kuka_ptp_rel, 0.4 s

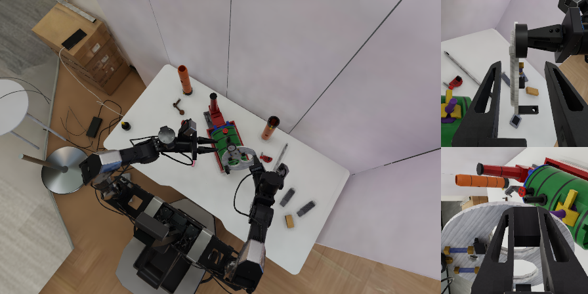R joints 14 102 -79 9 20 57, 422 -164 338, 70 52 -49, -14 -57 -81, 20. L joints -35 103 -74 -22 -22 -27, 367 -4 403, 54 -83 -13, -69 -53 49, 37. Camera 165 -159 1323, 22 14 -97, 53 -85 0

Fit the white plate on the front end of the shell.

R: GRIP(0.0)
L: PTP_REL {A1 -0.56, A2 1.49, A3 -0.89, A4 -1.06, A5 0.50, A6 -0.23}
L: GRIP(38.4)
